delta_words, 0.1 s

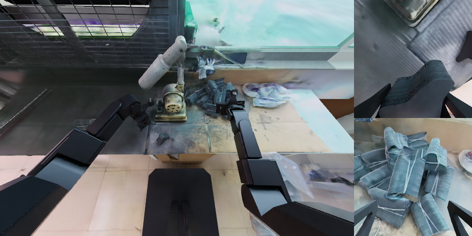R 298 510 391, 10 53 84, 99 -14 -3, 99. L -204 545 292, 0 100 1, 71 1 -70, 61. Base. Camera 655, 0 87 49, 100 0 0

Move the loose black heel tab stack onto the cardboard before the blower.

L right 23 down 10 near 21 tipnear 1 cw 5 close 19 B500500500
